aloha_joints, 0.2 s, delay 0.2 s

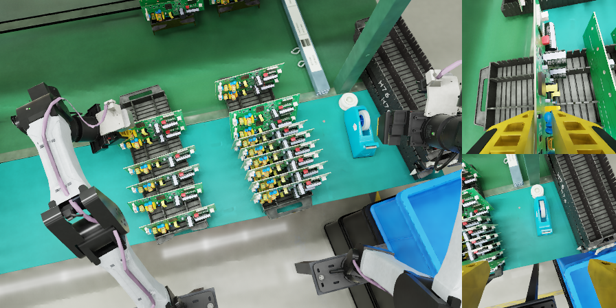R joints -26 76 98 -84 -6 -11, 252 -335 308, 46 -10 -88, -23 -97 0, 94. L joints 17 134 125 -83 43 107, 461 250 131, 16 -66 -73, -98 -6 -16, 14. Camera 80 71 939, 30 -7 -95, -23 -97 0
[0.288, 2.345, 2.178, -1.450, 0.751, 1.875, 0.15, -0.453, 1.327, 1.702, -1.464, -0.105, -0.198, 1.00]

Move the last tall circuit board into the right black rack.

[0.297, 2.269, 2.073, -1.443, 0.708, 1.895, 0.10, -0.453, 1.327, 1.702, -1.464, -0.105, -0.198, 1.00]
